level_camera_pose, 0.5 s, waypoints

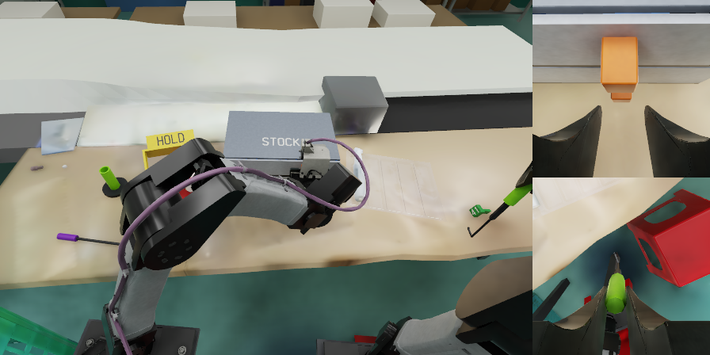R 408 316 262, 24 87 42, 86 1 -52, 17. L 111 581 431, 0 51 86, 100 0 -1, 41. Camera 628, 2 77 64, 100 -2 0
R602579315524587542586501448017 L528645358500551586600500499041

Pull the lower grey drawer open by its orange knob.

R602579315524587542586501448000 L528646362501551586600501499042
